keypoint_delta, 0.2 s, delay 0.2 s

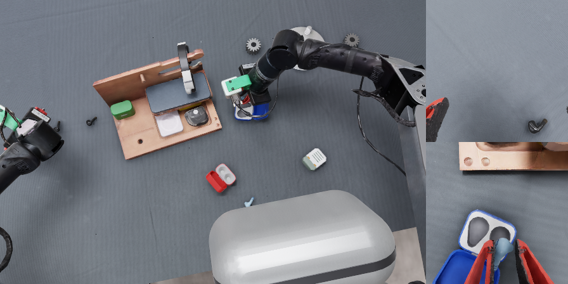R 80 968 365, -33 94 -10, -32 -1 95, 15. L -471 920 266, -57 75 34, 51 -1 86, 98. Camera 1024, 0 97 25, 100 0 0

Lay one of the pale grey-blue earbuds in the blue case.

R501521494494500524504499495 L500500500502500503497500495
